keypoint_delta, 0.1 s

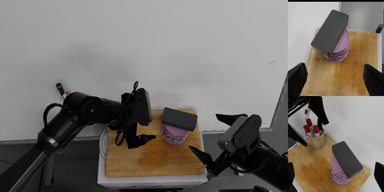R 145 536 151, -55 58 60, 72 -3 69, 100. L 0 612 207, 65 74 18, 16 10 -98, 78. Camera 813, -2 90 43, 100 2 0

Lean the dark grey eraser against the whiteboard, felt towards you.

R500500500500500500500500500 L517506519500487464529493476
